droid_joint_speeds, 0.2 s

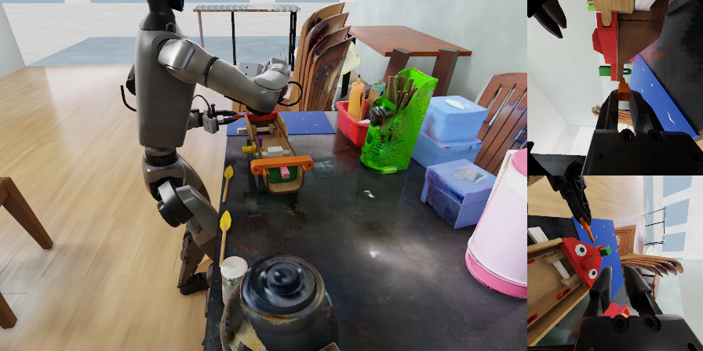R joints -66 -54 56 -11 -2 -15 40, 265 39 202, 8 83 -55, 40 48 79, 17. L joints 17 34 -35 -6 63 20 42, 202 133 83, 98 -20 2, 1 -5 -100, 13. Camera -124 -886 519, 33 78 -54, 92 -39 0

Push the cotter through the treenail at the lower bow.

[0.00, 0.02, 0.01, 0.02, -0.09, -0.03, -0.03, 0.78, -0.04, -0.05, -0.01, 0.10, 0.01, 0.02, 0.02, 1.00]
